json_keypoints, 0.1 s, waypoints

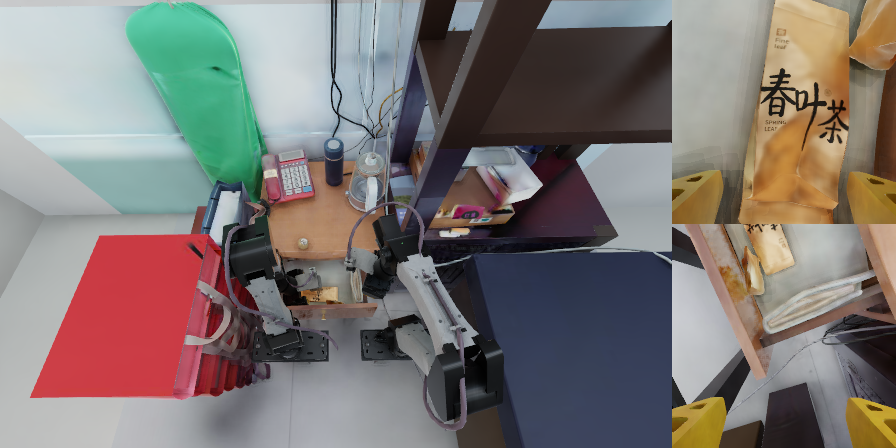R 161 -79 460, 7 22 -97, 94 -34 -1, 60. L 185 129 254, 6 -44 -89, -99 -17 2, 62. Camera -95 24 1236, 48 0 -88, -1 -100 0
{"right": {"points": [152.2, -105.3, 576.7, 123.4, -65.0, 460.3, 198.8, -92.3, 459.8]}, "left": {"points": [178.3, 181.8, 361.4, 144.9, 121.7, 254.8, 225.6, 135.7, 253.2]}}

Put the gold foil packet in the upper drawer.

{"right": {"points": [152.0, -105.3, 576.3, 122.6, -65.3, 460.0, 198.3, -92.2, 459.3]}, "left": {"points": [186.9, 185.9, 364.0, 158.2, 127.5, 255.6, 236.6, 141.6, 256.6]}}
